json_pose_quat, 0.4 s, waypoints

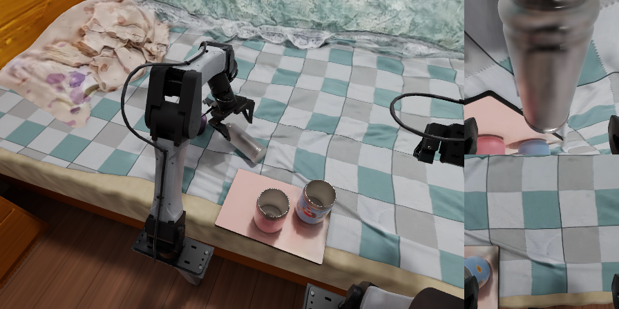R 273 -274 305, 47 0 -88, 0 -100 -1, 98. L 385 179 95, -13 -41 -90, 89 -45 8, 93. Camera -113 8 699, 54 21 -82, 35 -94 -1
{"right": {"position": [0.273, -0.274, 0.305], "rotation": [0.002, -0.970, 0.001, -0.242], "gripper": 0.098}, "left": {"position": [0.385, 0.179, 0.095], "rotation": [0.147, 0.837, 0.502, -0.163], "gripper": 0.093}}

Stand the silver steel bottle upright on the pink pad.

{"left": {"position": [0.382, 0.176, 0.047], "rotation": [0.146, 0.837, 0.502, -0.164], "gripper": 0.092}}
